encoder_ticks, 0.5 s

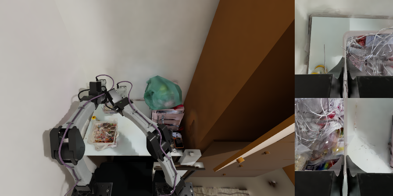R joints 43 121 119 -46 31 29, 439 87 206, 77 3 -64, 4 -100 1, 3. L joints -1 103 90 -23 -3 -2, 507 227 207, 80 4 -60, 5 -100 -1, 3. Camera -99 -61 866, 69 -1 -73, 0 -100 2
2542,3430,3406,1530,2397,2376,3,2036,3222,3073,1782,2011,2023,3

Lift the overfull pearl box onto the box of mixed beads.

2543,3431,3406,1531,2401,2377,0,2036,3228,3081,1777,2013,2023,0
